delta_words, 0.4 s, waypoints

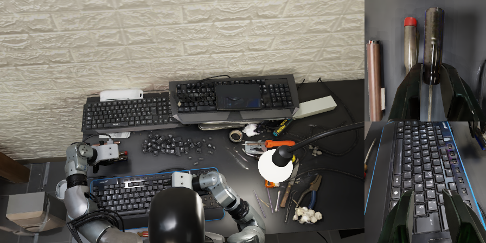R -71 935 254, -88 47 -2, -2 0 100, 28. L -279 991 380, 40 90 18, 13 14 -98, 17. Camera 1014, -2 88 48, 100 2 0

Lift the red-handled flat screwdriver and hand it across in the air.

R left 31 down 27 near 97 tipnear 10 ccw 2 tipright 14 close 1 L left 3 down 8 near 2 tipaway 0 close 17
